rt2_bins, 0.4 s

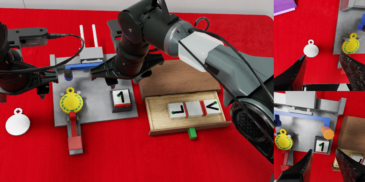R 349 -80 100, 9 2 -100, 22 -98 -1, 52. L 320 145 102, 7 0 -100, 7 -100 0, 74. Camera 4 4 690, 46 -17 -87, -11 -99 13

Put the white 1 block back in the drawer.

0 123 129 115 125 137 108 119 128 128 128 128 128 128 66
